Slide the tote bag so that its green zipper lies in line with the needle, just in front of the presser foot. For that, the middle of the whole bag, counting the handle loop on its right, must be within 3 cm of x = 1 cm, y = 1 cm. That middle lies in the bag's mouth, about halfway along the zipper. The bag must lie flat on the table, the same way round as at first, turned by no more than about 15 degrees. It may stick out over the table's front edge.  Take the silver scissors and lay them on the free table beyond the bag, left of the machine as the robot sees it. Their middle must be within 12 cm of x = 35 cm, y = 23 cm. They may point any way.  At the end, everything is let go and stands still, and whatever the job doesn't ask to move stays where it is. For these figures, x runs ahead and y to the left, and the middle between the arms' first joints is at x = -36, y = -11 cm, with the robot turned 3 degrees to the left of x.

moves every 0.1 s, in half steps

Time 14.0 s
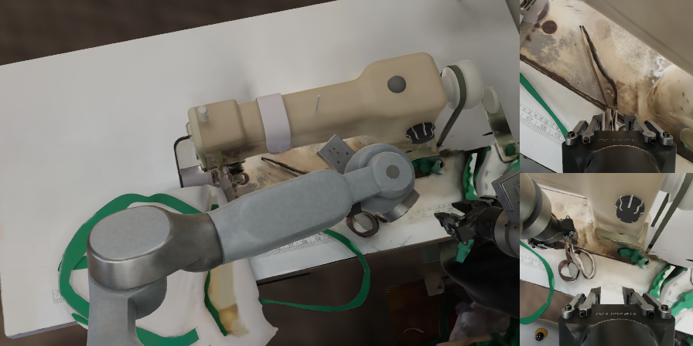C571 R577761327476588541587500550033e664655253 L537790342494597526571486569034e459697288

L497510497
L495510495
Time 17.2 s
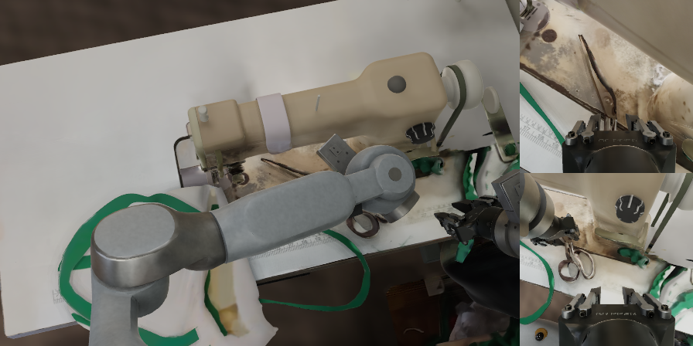C571 R577761327476588541587500550033e664655253 L534790345490595529571486569039e460697288

L500500500500500500505
L503502495499500498506
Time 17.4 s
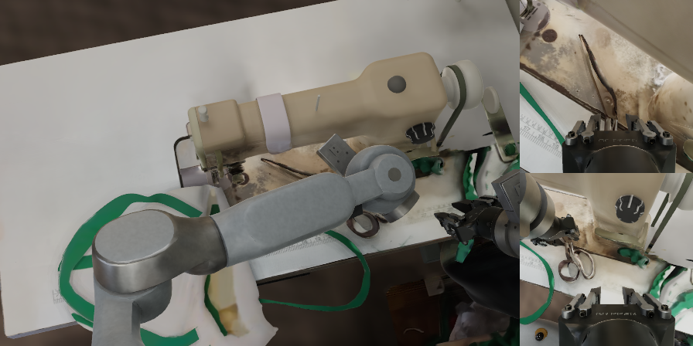C571 R577761327476588541587500550033e664655253 L535791345491595528571486569042e460699287

L502498500500500500505
hold
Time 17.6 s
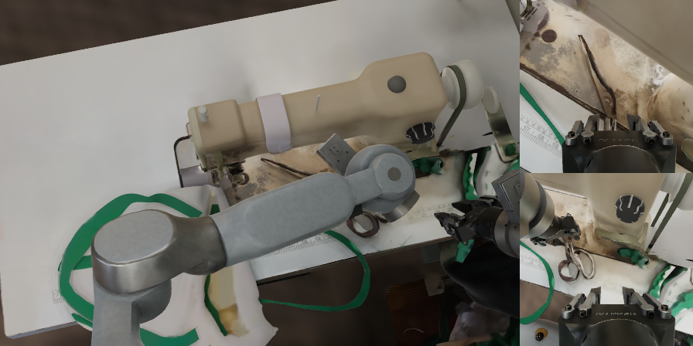C571 R577761327476588541587500550033e664655253 L535790345491595529571486569044e460699287

Le499478512
Le499476512
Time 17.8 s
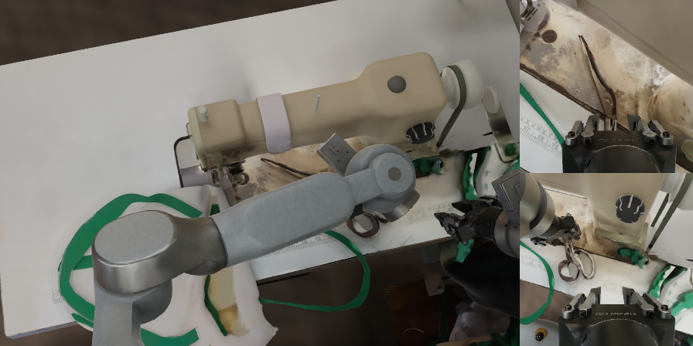C571 R577761327476588541587500550033e664655253 L535790345490595529571487569045e460699287

Le497476512
Le497476512
L497500497500500500488
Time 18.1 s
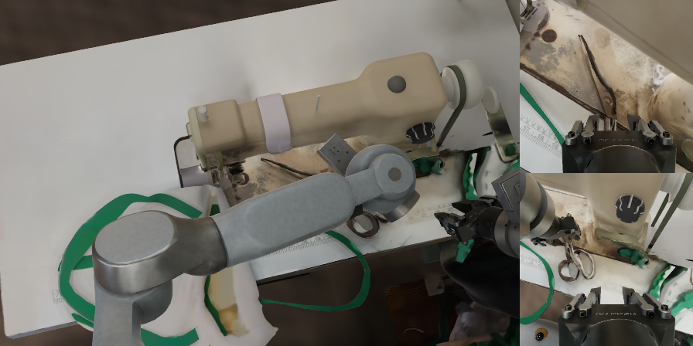C571 R577761327476588541587500550033e664655253 L535790345490595529571487569043e460699287

L495500497500500500488
L495502497500500500486
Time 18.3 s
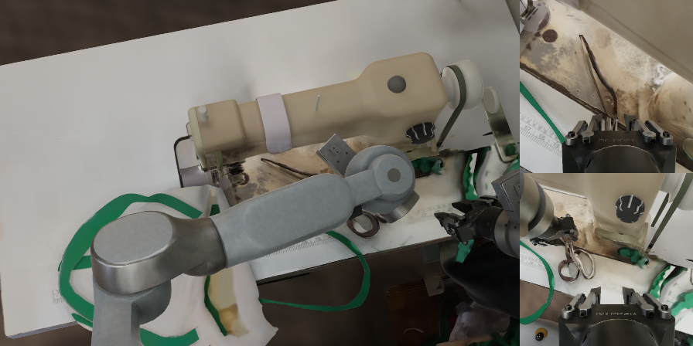C571 R577761327476588541587500550033e664655253 L534790344491595529571487569034e460699287

L496502499500500500492e494484507
L498502500500500500468e496484507
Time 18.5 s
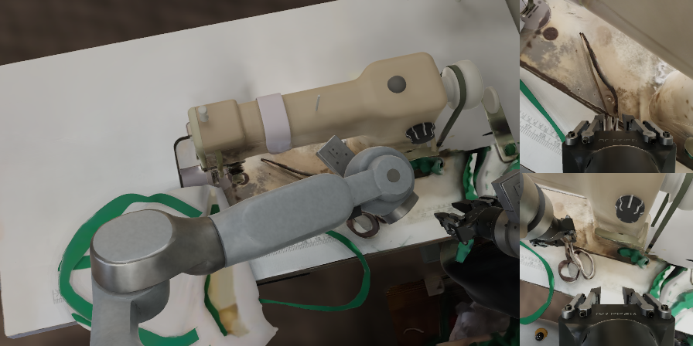C571 R577761327476588541587500550033e664655253 L534791344491596528571487569028e460698288

L495498503502500500471
L498500501502500500475
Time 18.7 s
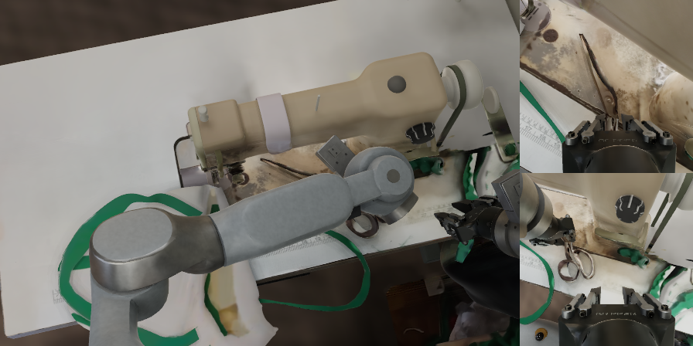C571 R577761327476588541587500550033e664655253 L534791344491595529571486569026e460698288

L498500500500500500475
L498500500500500500475
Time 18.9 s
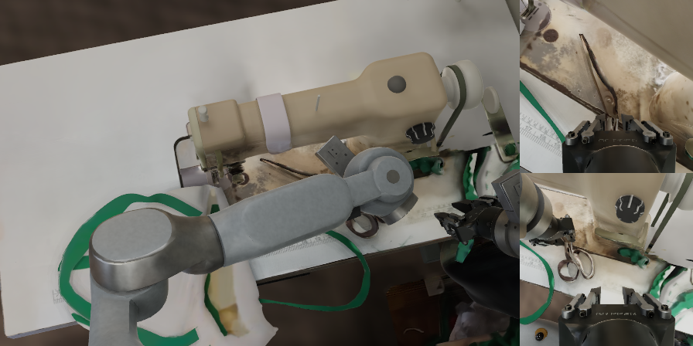C571 R577761327476588541587500550033e664655253 L534791344491595529571486569026e459698288

hold
hold
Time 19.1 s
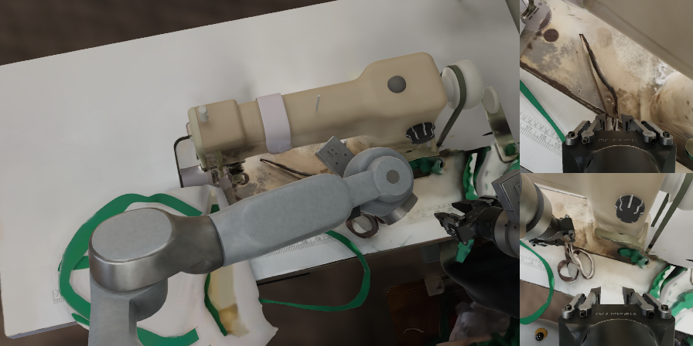C571 R577761327476588541587500550033e664655253 L534791344491595529571486569026e459698288

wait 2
L500494502
L500490502
